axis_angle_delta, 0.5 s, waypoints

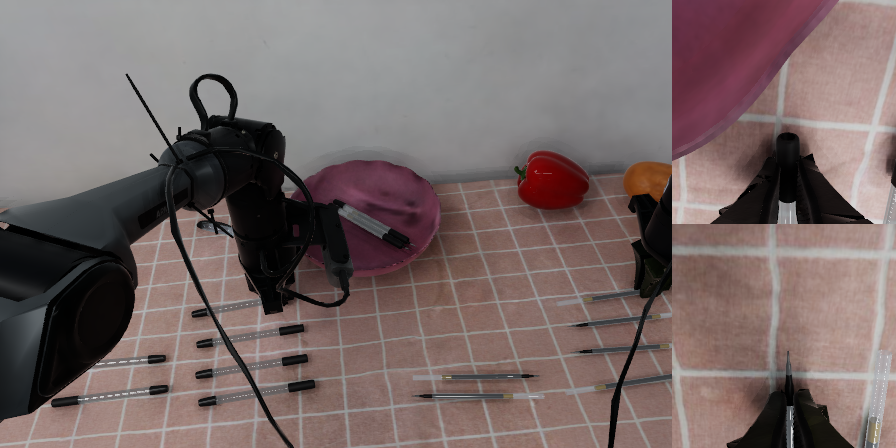R 432 -309 15, 0 0 -100, -99 -11 0, 4. L 443 130 14, 0 1 -100, -99 -17 0, 8. Camera 22 23 557, 70 4 -71, -1 -100 -7

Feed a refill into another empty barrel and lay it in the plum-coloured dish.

right position: -0.4 0.9 3.8; rotation: -0.26 -0.82 0.51 5.4; gripper: 0.0
left position: -0.8 -0.9 3.3; rotation: -0.13 -0.92 0.36 8.9; gripper: 0.0
